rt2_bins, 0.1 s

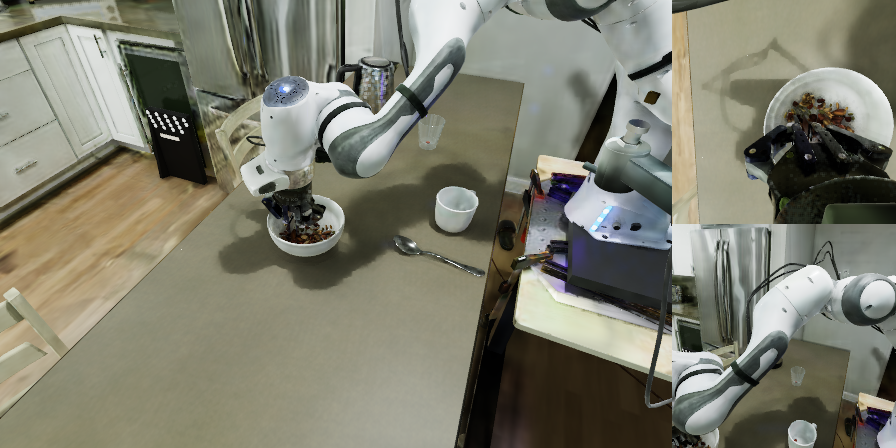R 612 367 34, 12 -16 -98, -98 -14 -10, 14. Camera 264 915 620, 31 -68 -67, -91 -41 0

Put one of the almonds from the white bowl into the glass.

0 128 128 128 128 128 128 216
